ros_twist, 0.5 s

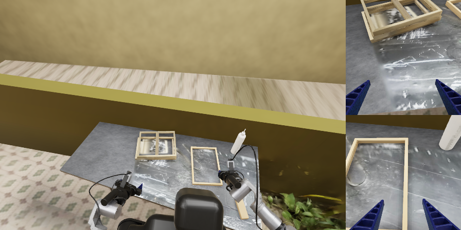R 491 -278 130, 77 10 -63, 11 -99 -2, 61. L 345 313 154, 80 -22 -56, -28 -96 -1, 103. Camera -114 60 1245, 70 4 -71, 9 -100 3

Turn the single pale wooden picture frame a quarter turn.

right_twist: {linear: {x: 0.045, y: 0.005, z: -0.014}, angular: {x: -0.02, y: 0.19, z: -0.02}}
right_gripper: {position: 0.051}
left_twist: {linear: {x: 0.000, y: 0.000, z: 0.000}, angular: {x: 0.00, y: 0.00, z: 0.00}}
left_gripper: {position: 0.103}
